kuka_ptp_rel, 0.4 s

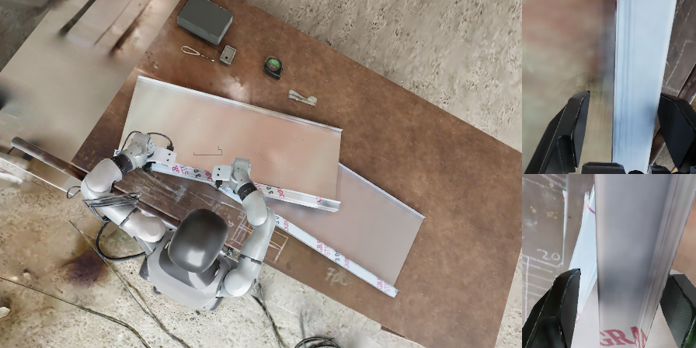R joints -114 -14 104 33 36 36 71, 296 -4 81, -9 -11 -99, 94 32 -12, 51. L joints -94 101 -97 -11 -29 30 -67, 205 284 90, -8 -12 -99, -95 -29 11, 50. Camera 3 -3 1363, 28 -4 -96, 48 -86 17

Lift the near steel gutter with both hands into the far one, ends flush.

R: PTP_REL {A1 -1.29, A2 0.40, A3 2.73, A4 0.41, A5 3.30, A6 -1.35, A7 -1.15}
R: GRIP(0.0)
L: PTP_REL {A1 -0.19, A2 -0.08, A3 0.04, A4 -0.26, A5 0.60, A6 0.14, A7 -0.17}
L: GRIP(0.0)
